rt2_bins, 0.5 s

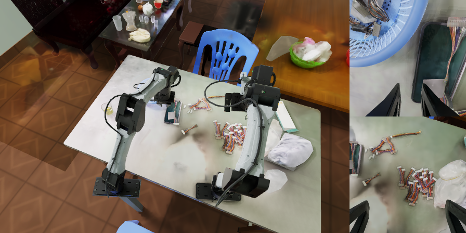R 273 -275 311, 49 -1 -87, -1 -100 1, 97. L 426 43 68, 7 4 -100, -1 -100 -5, 28. Camera -187 -35 956, 52 2 -85, 5 -100 1

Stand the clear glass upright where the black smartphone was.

0 128 128 128 128 128 128 0 123 177 131 128 128 127 149
